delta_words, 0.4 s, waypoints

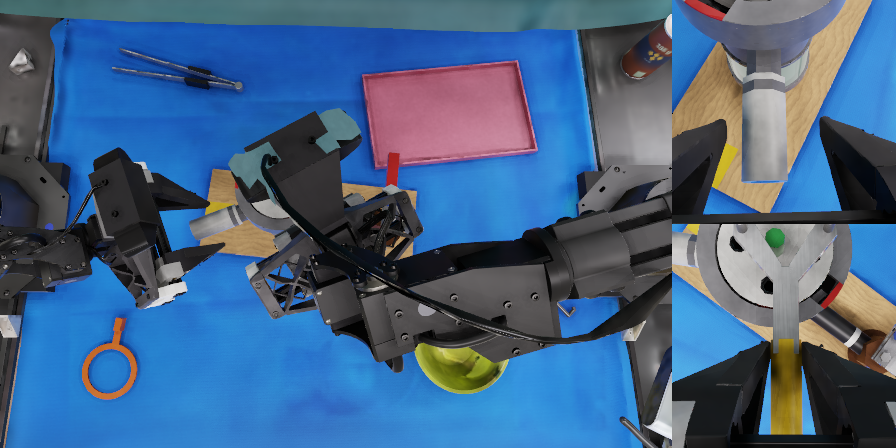R -7 456 93, -23 87 43, 86 -2 50, 16. L -135 528 109, 69 67 27, 37 0 -93, 49. Camera 668, 3 98 21, 100 -3 0

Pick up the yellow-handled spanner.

R right 0 tipaway 0 close 16 L left 1 down 1 away 2 tipaway 0 close 49
